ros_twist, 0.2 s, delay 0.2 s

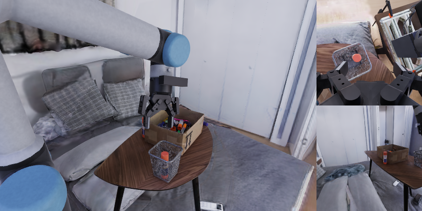R 371 -48 216, -34 -19 -92, -88 39 25, 85. Camera -88 -359 544, 75 51 -42, 57 -82 1

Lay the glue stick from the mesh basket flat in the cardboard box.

twist: {linear: {x: 0.015, y: -0.015, z: -0.058}, angular: {x: -0.39, y: -0.02, z: -0.50}}
gripper: {position: 0.085}
